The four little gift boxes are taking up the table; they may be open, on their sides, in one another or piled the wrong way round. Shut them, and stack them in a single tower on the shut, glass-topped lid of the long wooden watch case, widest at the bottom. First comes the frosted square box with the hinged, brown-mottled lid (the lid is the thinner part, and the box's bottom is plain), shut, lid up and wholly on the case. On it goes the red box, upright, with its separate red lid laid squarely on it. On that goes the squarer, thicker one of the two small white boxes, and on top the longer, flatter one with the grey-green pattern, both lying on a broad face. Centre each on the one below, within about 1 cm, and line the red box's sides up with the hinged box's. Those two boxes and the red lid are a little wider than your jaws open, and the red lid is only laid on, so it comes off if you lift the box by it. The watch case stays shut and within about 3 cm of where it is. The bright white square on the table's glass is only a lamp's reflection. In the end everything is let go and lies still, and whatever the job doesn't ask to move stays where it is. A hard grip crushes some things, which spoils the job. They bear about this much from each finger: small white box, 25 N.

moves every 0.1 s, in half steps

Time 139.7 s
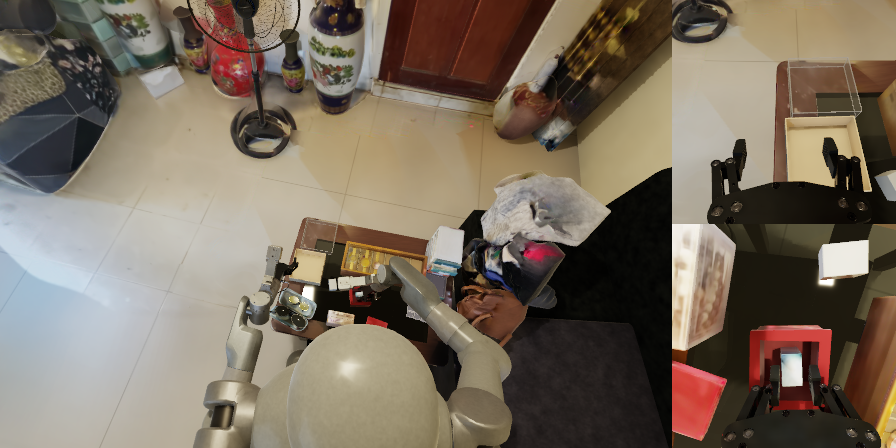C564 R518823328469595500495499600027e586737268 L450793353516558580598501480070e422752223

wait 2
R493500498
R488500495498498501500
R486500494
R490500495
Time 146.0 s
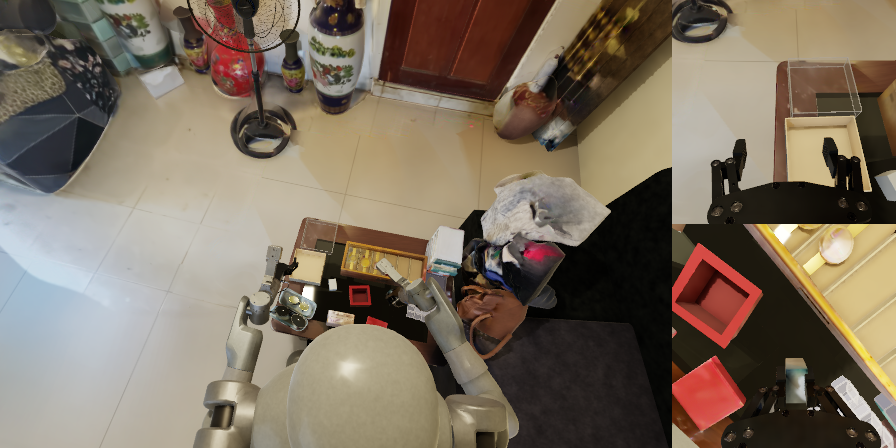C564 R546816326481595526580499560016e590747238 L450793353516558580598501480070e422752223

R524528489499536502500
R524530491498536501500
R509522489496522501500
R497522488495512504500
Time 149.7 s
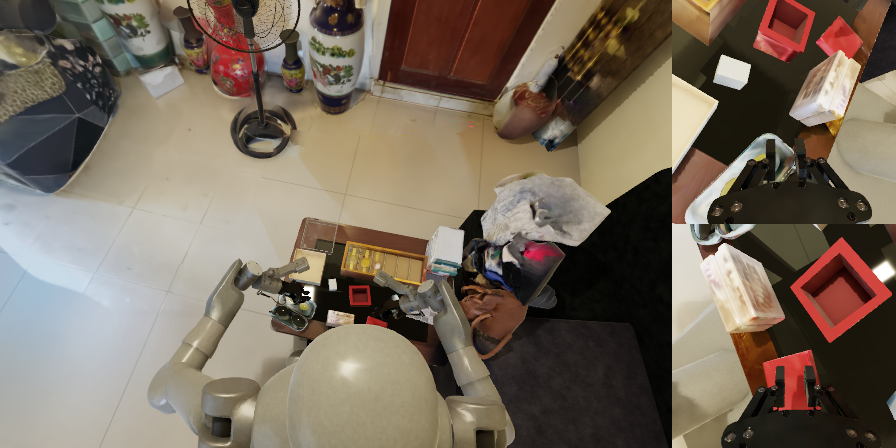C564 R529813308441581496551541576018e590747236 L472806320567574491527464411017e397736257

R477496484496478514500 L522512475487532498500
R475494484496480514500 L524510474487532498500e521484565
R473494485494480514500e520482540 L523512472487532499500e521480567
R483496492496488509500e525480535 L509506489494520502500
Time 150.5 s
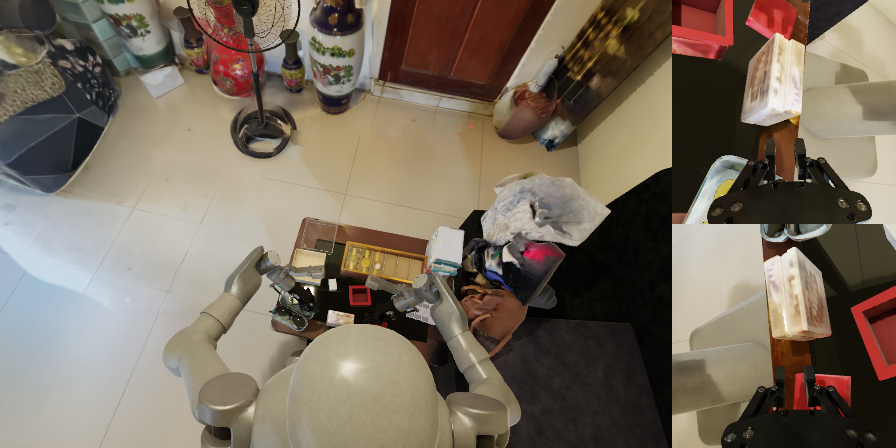C564 R520812302432569477525552582018e593744246 L479809310560568458495450414017e406732274

R491498496499494504500e520478527 L501504498499510502500
R501502498501492502500 L505504494496510501500
R495500497499494502500 L507504490494510500500
R491498496497494505500 L506504492496510499500
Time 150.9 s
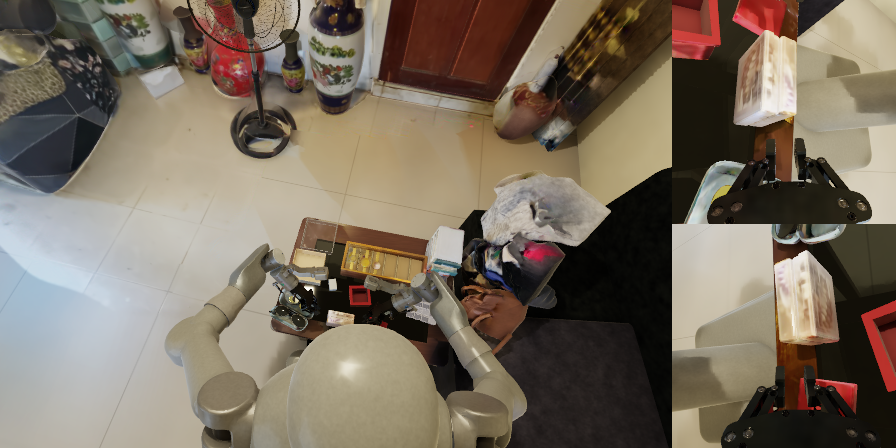C564 R519812301431567473520553583018e595741250 L480810308557566452489447416017e408730279

R488496495497492505500e510482526 L504504493496512501500
R491498496497494505500e515478531 L506504492496512501500
R504502501 L501502498498508501500
R505502503
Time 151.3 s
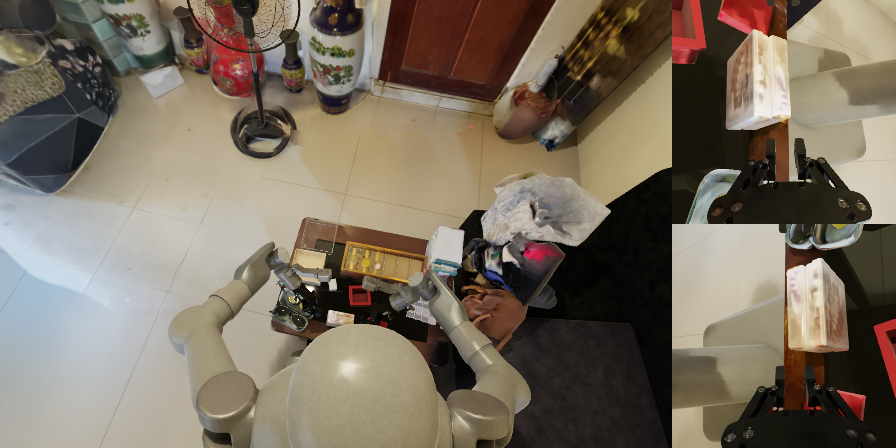C564 R517811300430564470515555582018e596739254 L481811307554565447484445418017e411727284

hold
hold
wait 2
R497524503 L504522501
R490546503 L508546500
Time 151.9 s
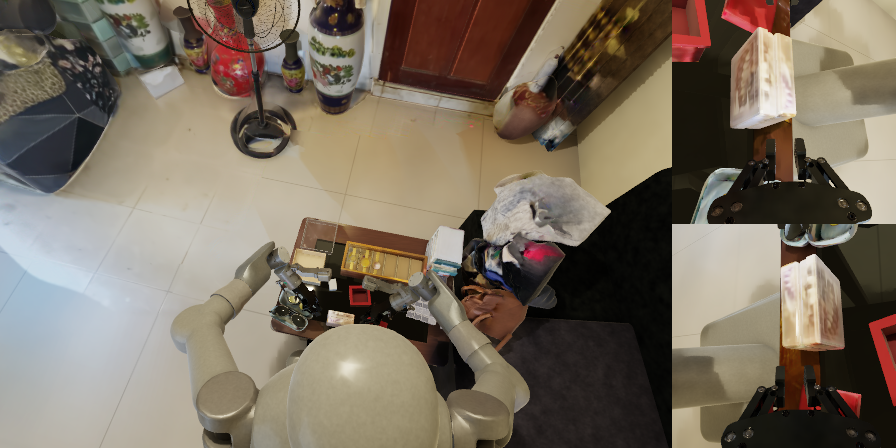C564 R517814300430565470515554582018e595739255 L481813308554565447484446417017e413728285

R484554501 L511558495
R482554503500498500500e471504529 L512558492
R483544505e475498530 L515548494e539508512
R485534506 L515538494e533502513
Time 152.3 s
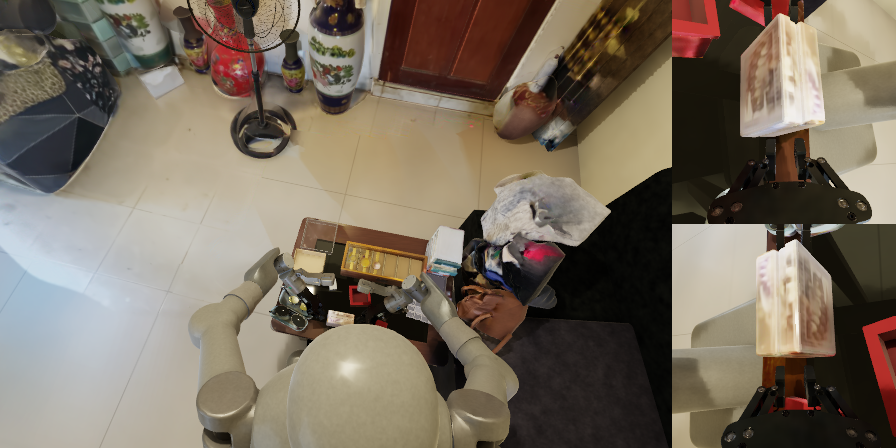C564 R514824301430565470515555583018e590741259 L484824307555564446484445418017e422731286

R480516504 L512520499
R478504502 L518506497
R478500504 L520500496
R478500504 L520500496
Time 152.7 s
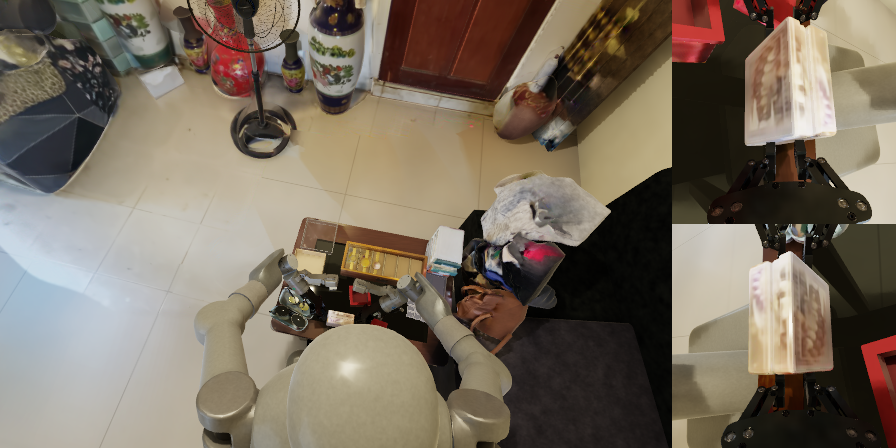C564 R511826302430565470515555582018e587741261 L487825306554565447484445418017e424731287

R486500502e499492513 L513500496
R492498502e503492512 L510500497e500494506
R494486502 L512490497e490486507
R492476502 L510480497
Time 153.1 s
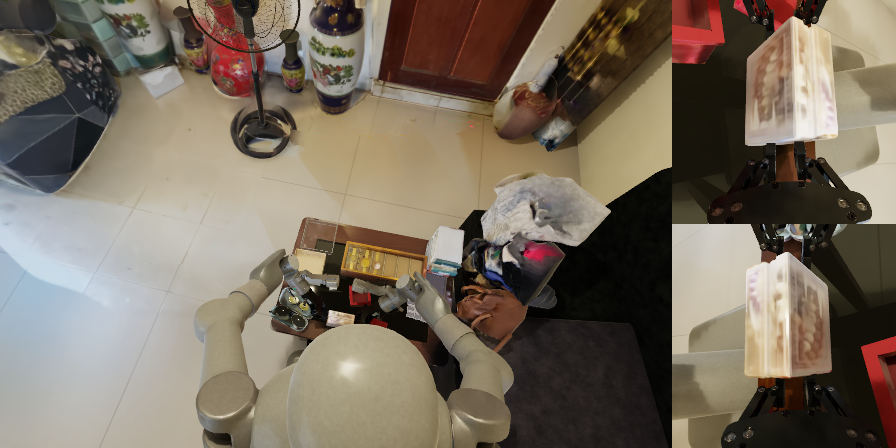C564 R511825301431566469516555582017e588740262 L487825306553566447485445418016e424730288

R490460503 L508460500
R490448503 L508448500
R491462505 L509464502
R493482504e508492506 L511484501
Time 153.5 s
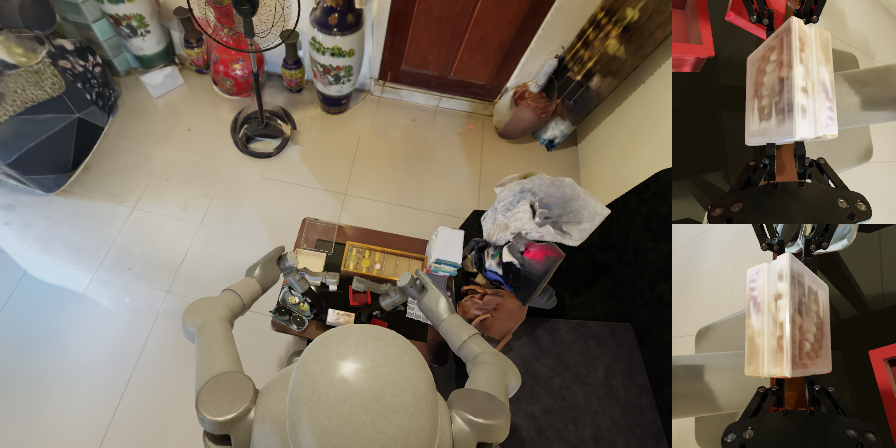C564 R510819302431565470516555582017e591739261 L487819306553566446485445418016e418727289

R492492502e504494507 L510494499
R492494502 L510494499
R492494502 L510494499
R492494502 L510494499
R492494502 L510494499
R492494502 L510494499
R493470512516500499500 L517470510515498494500
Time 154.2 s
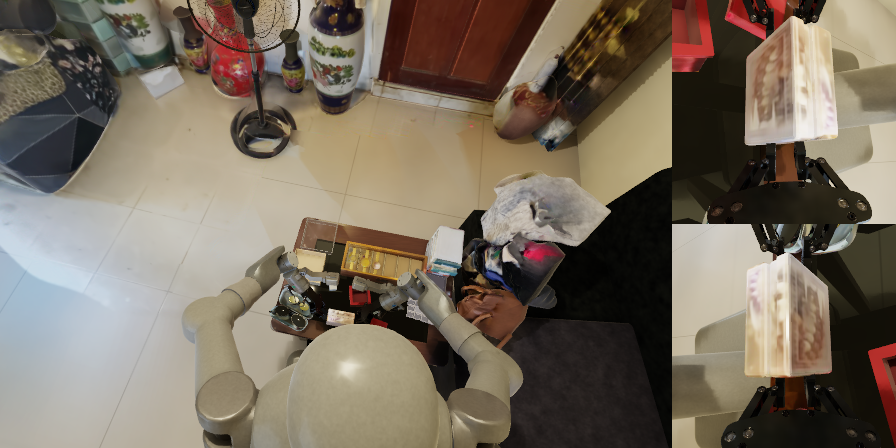C564 R511818302431567471516553583017e593738261 L487818307553567448485447416016e417726288

R496444524530500497500 L523444521531498491500
R496428524537498498500 L521428523537502489500
R496428524537498498500 L523426522536504488500
R498430523537498498500 L524428524536502488500
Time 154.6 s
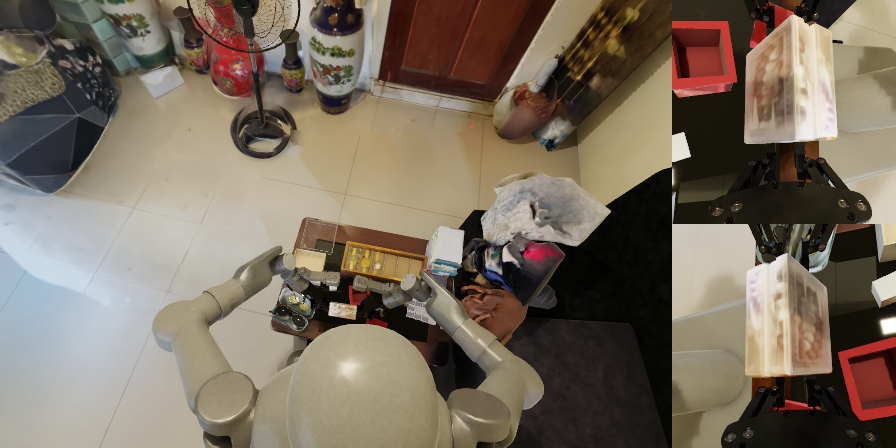C564 R513807308435575489518529594017e602734256 L489807312557575467484471406016e404719285

R499432527537498498500 L524428526537502489500
R501438531536498496500 L526434532535504490500
R503444539536500496500 L528440540534504488500
R507454546537500498500 L532452545536502488500
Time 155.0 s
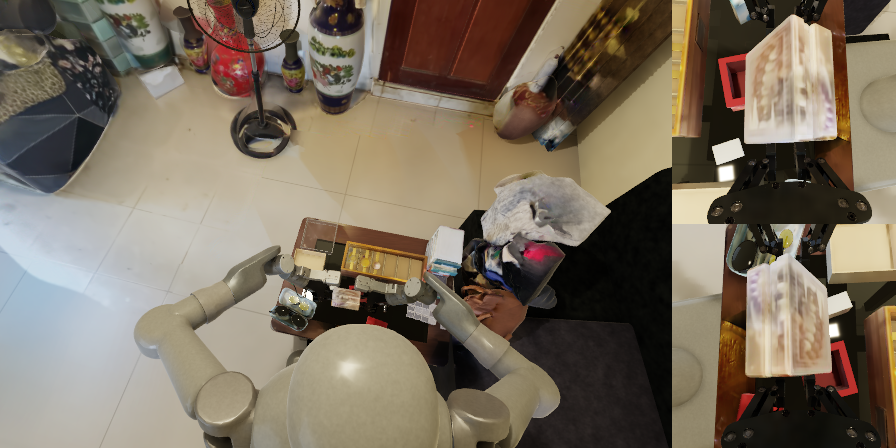C564 R515796317439579511520502598017e608730252 L492797321560579487482497402016e397714282

R508464550537498498500 L533460549537502489500
R509476552534498496500 L535470550537504489500
R510482555536498496500 L536478554537504489500
R512488557536498496500 L536486554535502490500
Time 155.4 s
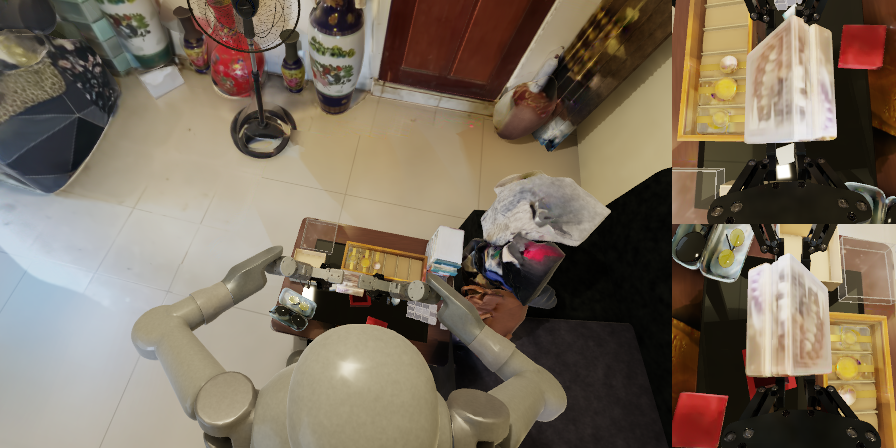C564 R520792330443576532519475595017e610728251 L496793334564576508482525405016e396714282

R512494555534498496500 L535492550535502490500
R511498553534498496500 L535496550535504490500
R511502553534500496500 L535498550533504491500
R511508553534500494500e487518491 L535504550533504491500
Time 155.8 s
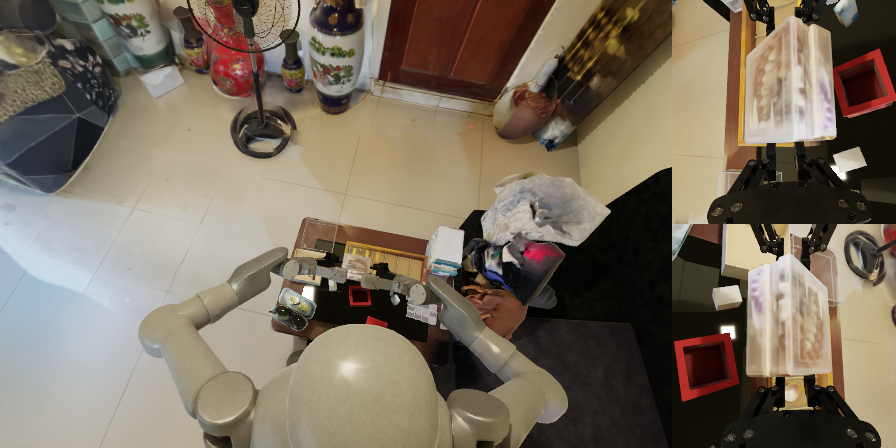C564 R524792343447567551517449585017e610729250 L501792347568568527483550415016e399717283

R509512552534498494500 L535510548535502490500
R506518550534498496500 L532520547535502490500
R508528548534498496500 L533526543533504491500
R505538540532498497500 L529538535531502493500
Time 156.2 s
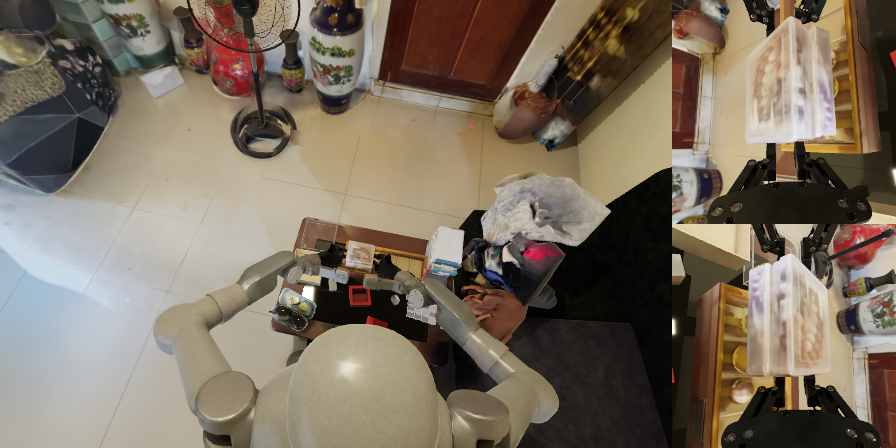C564 R529796355449554567514428568017e606732250 L505796359572555543486572432016e405722284

R501540531528500496500 L527540528529502492500
R496534516518500497500 L520534513517502495500
R491530507510498499500 L516530504510502497500
R491526505509498502500 L517526501509502495500e527528492
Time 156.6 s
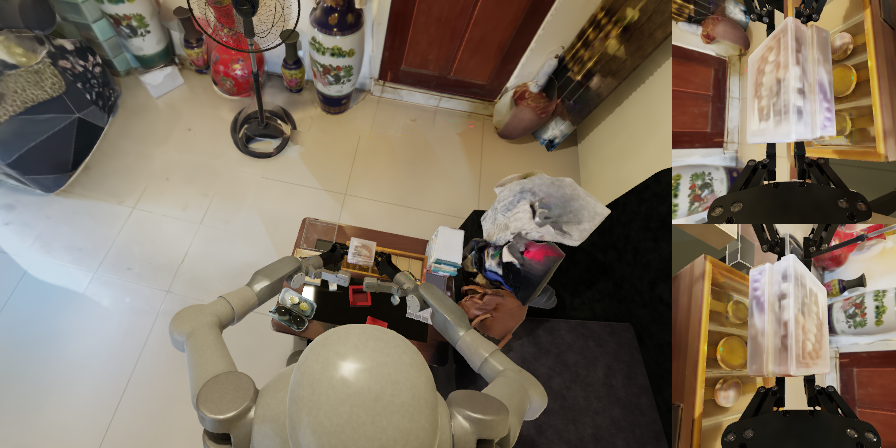C564 R531803359451546574512419557017e602736251 L507803364573547550487581442016e412727284

R488526503508498500500 L514526498507502496500e525526493
R488522501506498500500 L513522496505502496500
R488516501505498503500 L514516498505502496500
R489512499 L513512496
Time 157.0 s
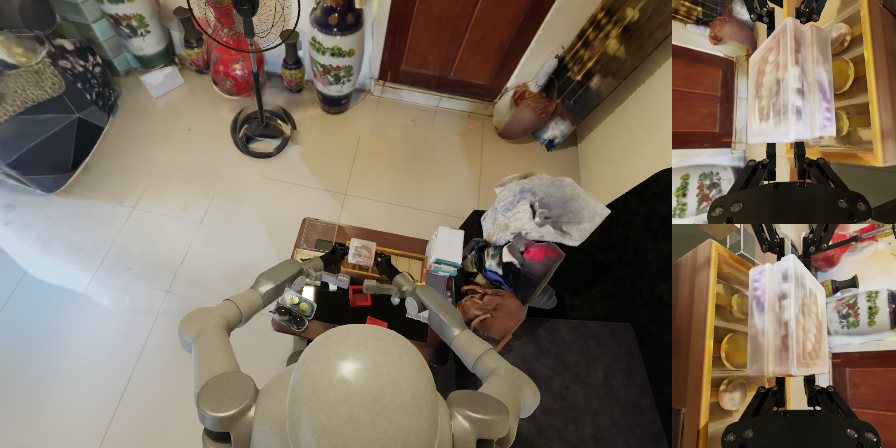C564 R531807361452543576512417554017e599738251 L507807365573544552489583446016e416731284

R487508498502498501500 L513508494
R487506498 L512506492
R486510496 L512508492
R486512496 L512512490
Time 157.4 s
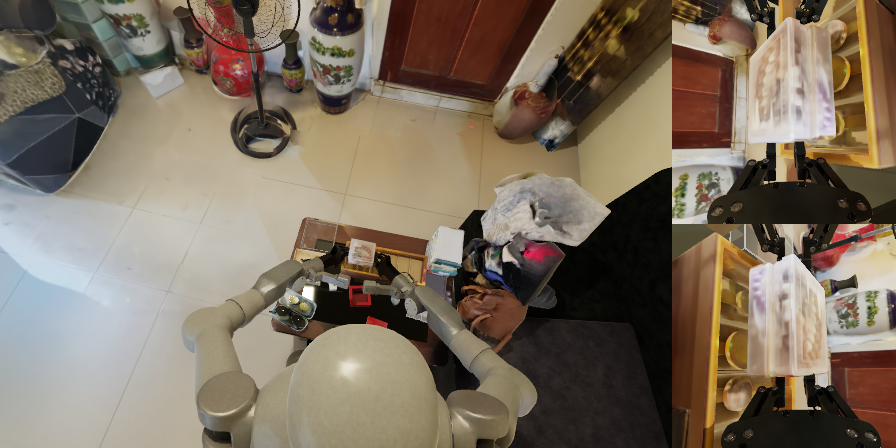C564 R531809361452542577511416553017e598739252 L507809366573544552489583446016e417732284

R486508496 L512508490
R486504496 L512504490
R486500496 L512500492
R486498496 L512500492
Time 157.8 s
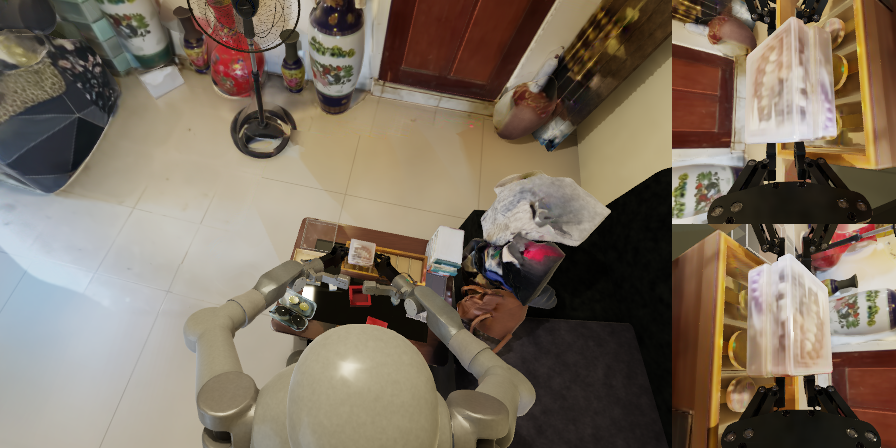C564 R531810361452542577512416553017e597739252 L507810366573543552489584446016e418732284

R486498496 L512500490
R486498496 L512498490
R486498496 L512498490
R486498496 L512498490
R486498496 L512498490
R487496491 L511496488
R487492489 L510492485
R487496489 L510496485
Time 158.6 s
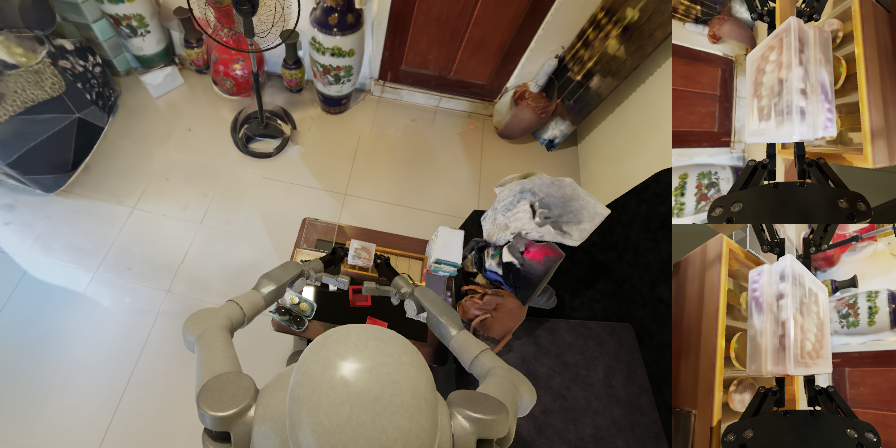C564 R531810360452542577511416553017e598739252 L507810365573544552489583446016e417732283

R487502491 L511500487
R501500489 L497500490
R516496489 L484496496
R524492491 L475492501
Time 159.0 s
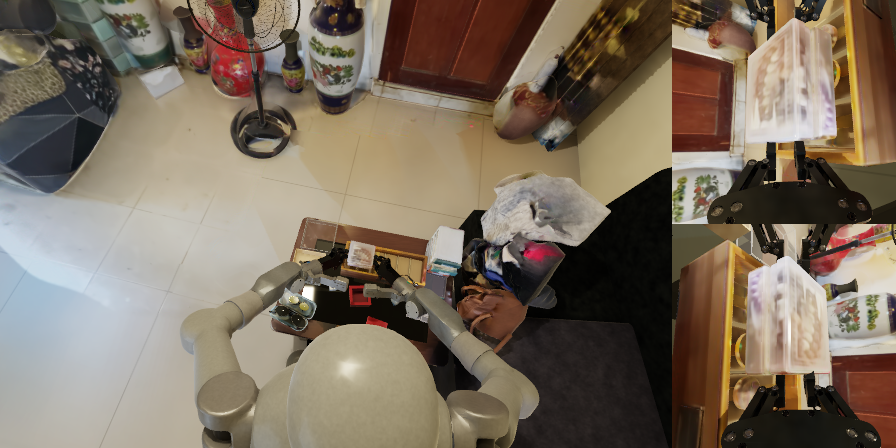C564 R531809358450541576512416553017e600738250 L506809363575543551489583446016e415732283

R534492494 L469490507
R530476483494498500500 L469478492498498501500
R529462471488496501500 L472468475492496500500
R519478459484492503500 L481486456483492499500
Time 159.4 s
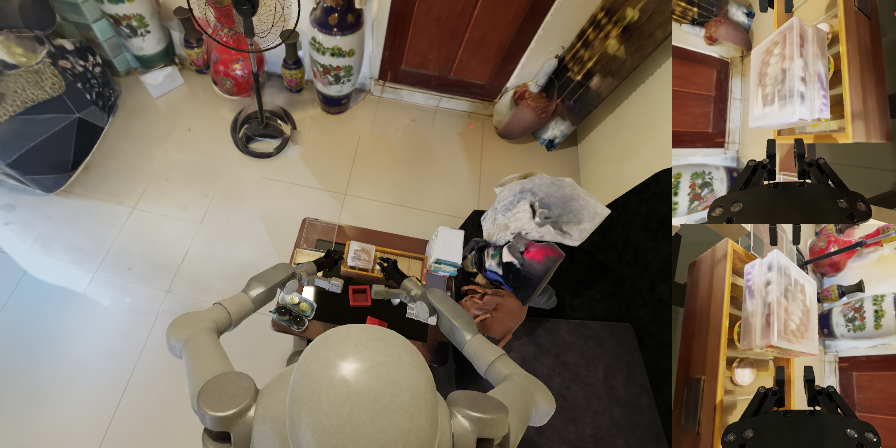C564 R536804354447545572511420558017e606734247 L501806360574545550490581442016e409729280

R508506448478488504500 L490508443477492498500
R504514455480490504500 L497518445479494500500
R502518458482490501500 L495520447479492500500
R498526451478486502500 L497524440477490498500
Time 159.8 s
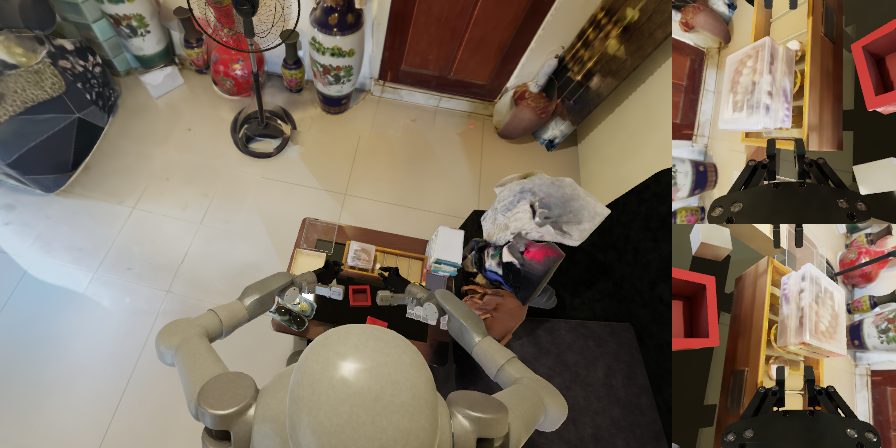C564 R535807343440553559507430571017e610731245 L501809348572553546494570429016e404729277

R499524461480488504500 L497522447481494499500
R503524468482492503500 L498522449479494500500
R503526466482490501500 L496522451479492500500
R503526468484490501500 L499520454481494499500e491512476
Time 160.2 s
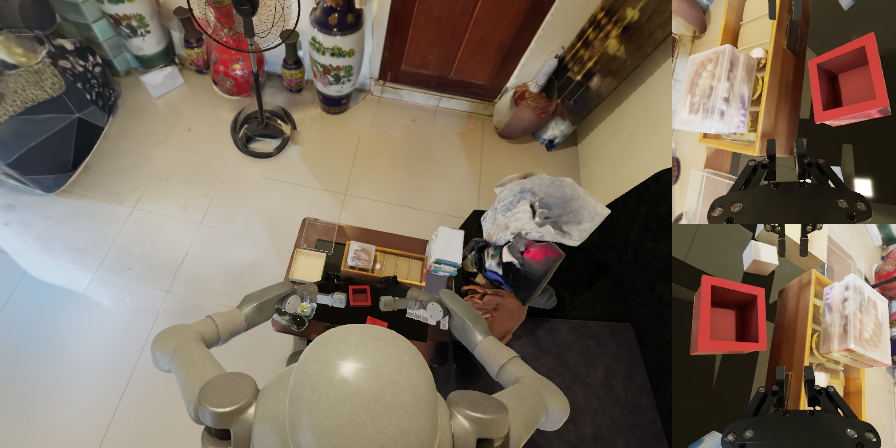C564 R534812335434559546503441580017e610730246 L502814337570559541497559419016e401730273

R506516484490496501500 L497514470487496499500e494510481
R502514485490496501500 L497512476491494498500
R499514484490494503500 L495512476490496501500
R501514487492496502500 L496510480492496500500
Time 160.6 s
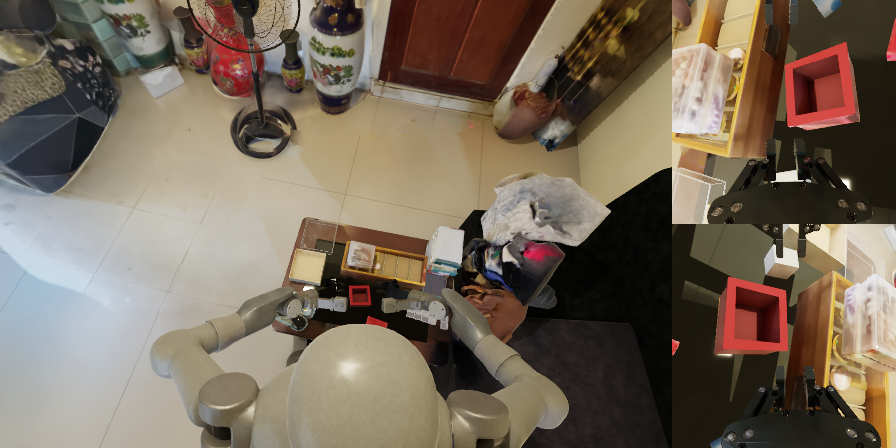C564 R534815331431561539500446584017e610730247 L502816331569561538500553415016e401731271

R501512489492496500500 L496506487494496500500
R499510490494496500500 L496506487494496500500
R500508494496498501500e495508497 L495506489
R502508491494498502500 L495506491496498501500
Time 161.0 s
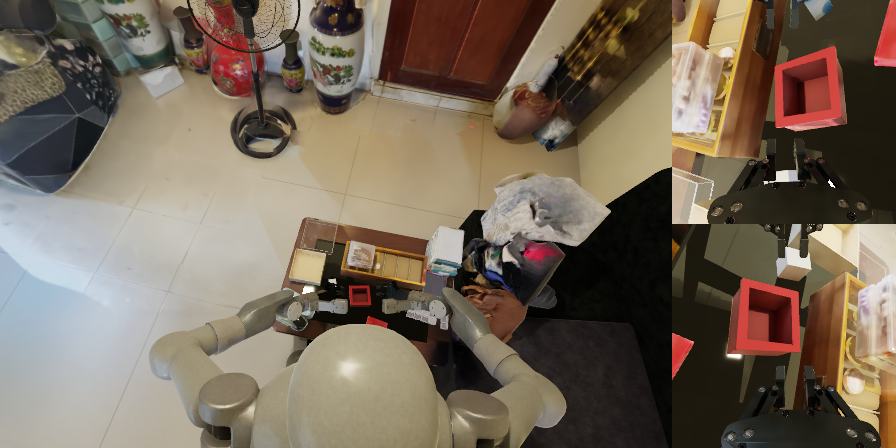C564 R534817329430562534498450587017e609731247 L502817329569562537501550413016e400731270

R502508491494498500500 L495506491494498500500
R502508493494498500500 L497506488494498500500
R501504498 L496504495
L496502499
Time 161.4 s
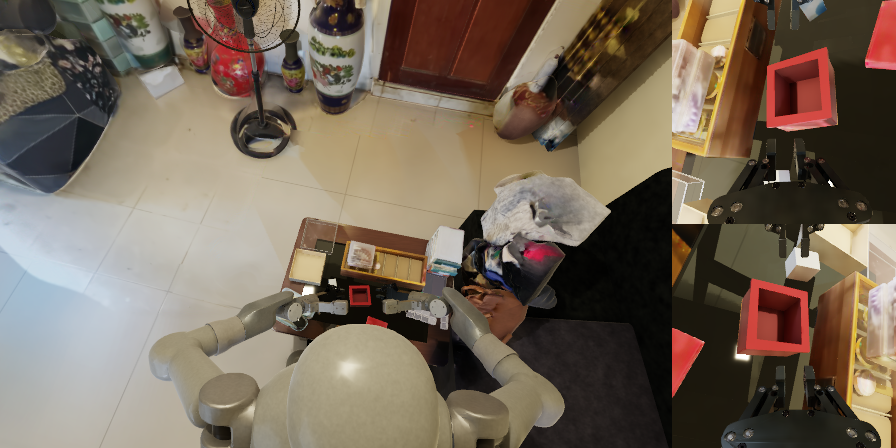C564 R534818328429563531497453588017e609731247 L502818327569563535502547412016e400732269

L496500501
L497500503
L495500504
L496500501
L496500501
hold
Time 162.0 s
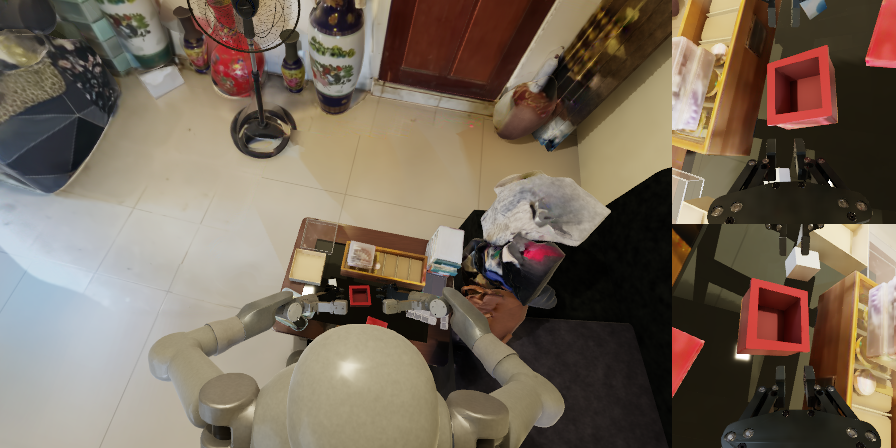C564 R534818328429563531497453588017e608731248 L502818327569564535502547412016e401732269

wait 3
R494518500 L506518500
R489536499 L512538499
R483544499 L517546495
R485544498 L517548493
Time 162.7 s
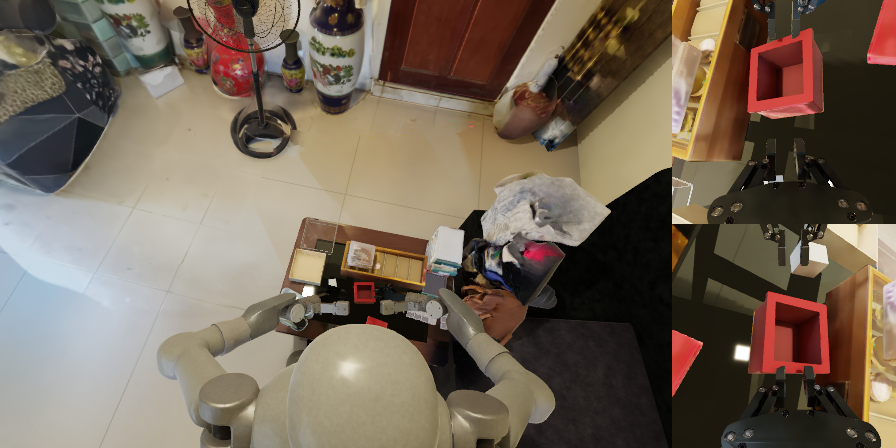C564 R532825328429563532498453588017e605734249 L504824327569563536502547412016e404735270

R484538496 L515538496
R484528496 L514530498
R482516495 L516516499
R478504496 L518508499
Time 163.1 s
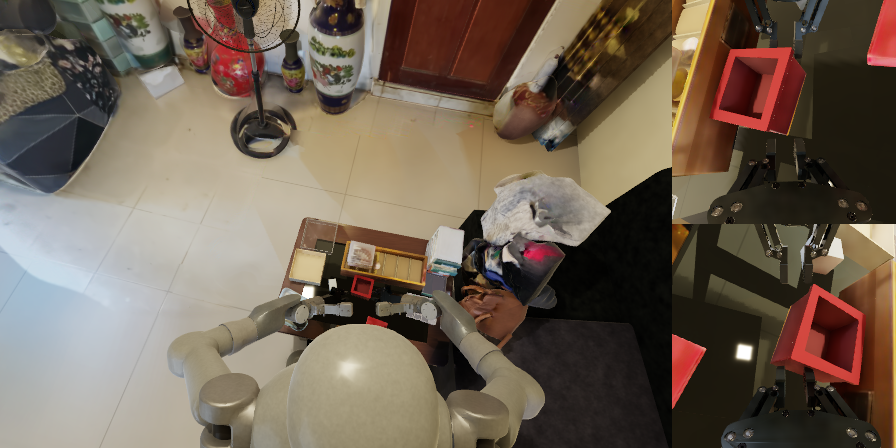C564 R530830328430564532497453588017e601737251 L507829327569563535502547412016e409738270

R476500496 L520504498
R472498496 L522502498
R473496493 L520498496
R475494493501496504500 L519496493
